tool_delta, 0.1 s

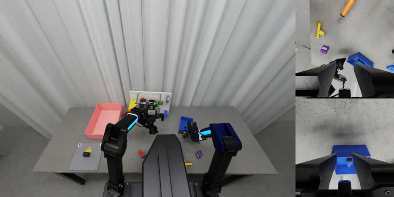R 314 922 476, 11 88 47, -96 -3 28, 31. L 46 771 438, 60 80 -3, -34 29 90, 35. Camera 996, -1 72 70, 100 1 0

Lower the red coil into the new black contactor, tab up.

R529494483500499500501 L527507509505507514501
